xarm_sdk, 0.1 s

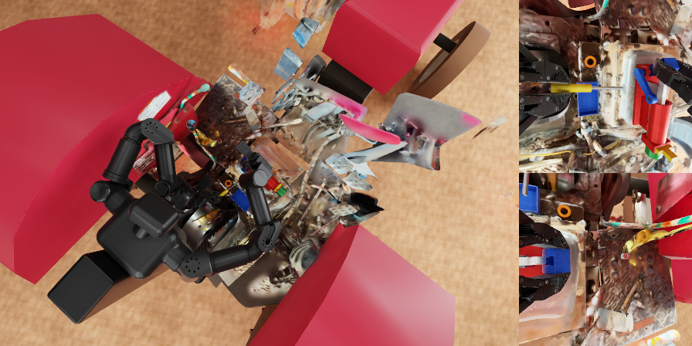R 501 -47 174, 2 41 -91, 100 -6 -1, 38. L 258 -70 189, 38 -29 -88, -14 -96 25, 16. Camera 324 -289 1586, 12 10 -99, 66 -76 0
right.set_servo_cartesian([500.6, -47.0, 174.3, -179.6, -24.5, 86.3])
right.set_gripper_position(316)
left.set_servo_cartesian([257.8, -69.9, 189.1, 164.1, -23.6, -1.8])
left.set_gripper_position(132)

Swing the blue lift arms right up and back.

right.set_servo_cartesian([500.8, -35.0, 168.7, -180.0, -16.4, 86.9])
right.set_gripper_position(276)
left.set_servo_cartesian([257.9, -69.8, 189.1, 164.2, -23.7, -1.8])
left.set_gripper_position(0)
